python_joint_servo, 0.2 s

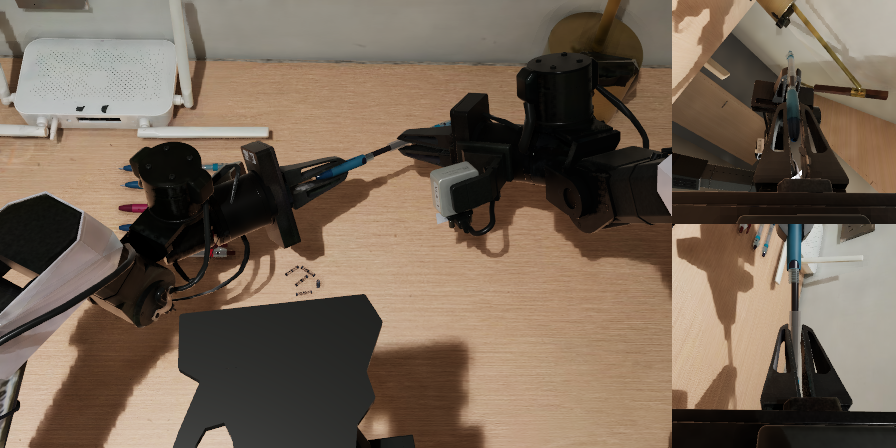R joints 11 108 -53 -24 41 -94, 411 -144 160, 47 76 -45, 57 13 81, 8. L joints -36 131 -58 -70 -33 -123, 387 -60 160, 35 -93 -8, 68 19 71, 10. Camera -11 7 851, 44 -8 -90, -13 -99 3
right.servo_j([0.187, 1.882, -0.918, -0.427, 0.718, -1.635])
right.gripper.move(0.008)
left.servo_j([-0.629, 2.285, -1.020, -1.216, -0.570, -2.139])
left.gripper.move(0.010)

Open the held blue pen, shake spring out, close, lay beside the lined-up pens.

right.servo_j([0.186, 1.878, -0.910, -0.436, 0.707, -1.632])
right.gripper.move(0.000)
left.servo_j([-0.603, 2.249, -0.947, -1.254, -0.592, -2.130])
left.gripper.move(0.000)
